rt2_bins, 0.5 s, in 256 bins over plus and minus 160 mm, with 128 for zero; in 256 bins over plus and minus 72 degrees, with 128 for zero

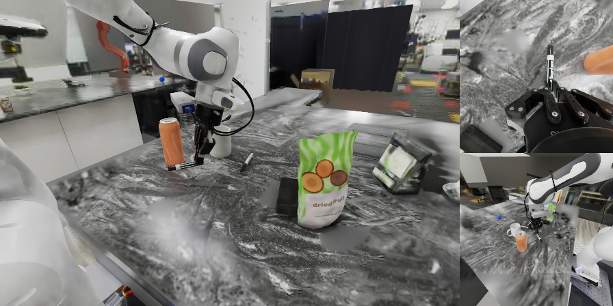R 415 122 70, -28 15 -95, 47 88 0, 15. Camera 33 -367 383, 65 62 -44, 67 -74 -5

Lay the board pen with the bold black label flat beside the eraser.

0 162 46 123 127 128 190 254
